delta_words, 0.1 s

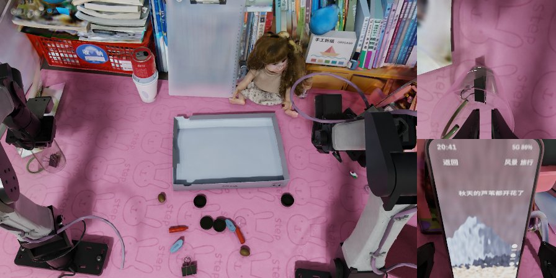R 418 745 540, 84 43 33, 37 0 -93, 88. L -409 736 513, -1 97 22, 100 0 5, 9. Camera 834, 0 81 58, 100 0 0

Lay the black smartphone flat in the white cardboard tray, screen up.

R open 1 L right 13 up 39 near 7 tipnear 1 cw 3 tipright 1 open 1
